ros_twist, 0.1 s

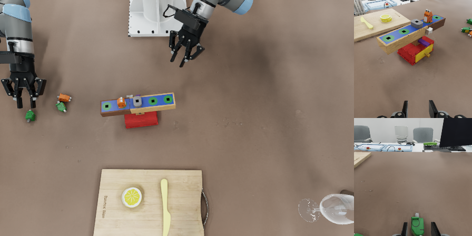R 460 -468 46, 84 -2 -53, -2 -100 1, 41. L 317 64 88, 54 -42 -73, -61 -79 0, 38. Camera 848 10 803, -39 5 -92, 5 100 4

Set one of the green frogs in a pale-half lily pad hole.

right_twist: {linear: {x: 0.009, y: 0.002, z: -0.021}, angular: {x: 0.00, y: 0.00, z: 0.00}}
right_gripper: {position: 0.041}
left_twist: {linear: {x: 0.000, y: 0.000, z: 0.000}, angular: {x: 0.00, y: 0.00, z: 0.00}}
left_gripper: {position: 0.037}
